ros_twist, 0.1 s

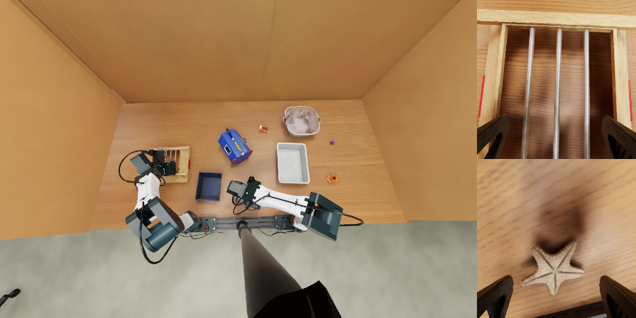R 109 -20 40, 0 -1 -100, -36 -93 1, 76. L 297 400 78, 55 1 -83, 3 -100 1, 77. Camera 19 35 896, 35 -1 -94, -2 -100 0

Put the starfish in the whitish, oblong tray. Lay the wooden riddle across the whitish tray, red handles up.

right_twist: {linear: {x: 0.004, y: 0.010, z: -0.033}, angular: {x: 0.00, y: 0.00, z: 0.00}}
right_gripper: {position: 0.076}
left_twist: {linear: {x: 0.027, y: 0.003, z: -0.031}, angular: {x: 0.00, y: 0.00, z: 0.00}}
left_gripper: {position: 0.077}
